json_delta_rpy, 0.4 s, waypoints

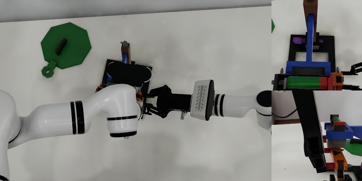R 363 -56 107, 26 87 -43, 96 -28 3, 20. L 337 -24 128, 20 -4 -98, -27 -96 -1, 11. Camera 111 -3 1038, 29 -3 -96, -9 -100 0

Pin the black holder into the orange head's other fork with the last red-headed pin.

{"right": {"position": {"x": -6.4, "y": -27.3, "z": 10.2}, "rotation": {"roll": -0.3, "pitch": -0.1, "yaw": -0.3}, "grip": 0.31}, "left": {"position": {"x": -2.3, "y": -0.1, "z": 7.0}, "rotation": {"roll": 0.0, "pitch": 0.4, "yaw": 0.0}, "grip": 0.42}}
